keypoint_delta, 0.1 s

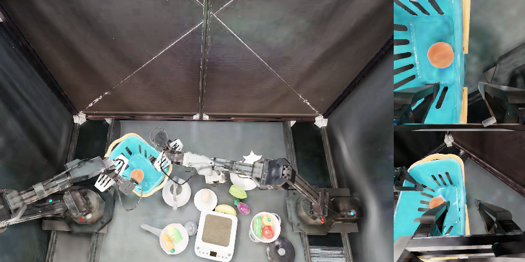R -157 1129 431, -65 65 39, 61 14 78, 64. L -303 1137 332, 8 99 12, -61 14 -78, 64. Camera 1242, 1 90 43, 100 -2 0

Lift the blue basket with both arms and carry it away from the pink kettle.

R500500500503501503497500496 L500500500503499503497501496
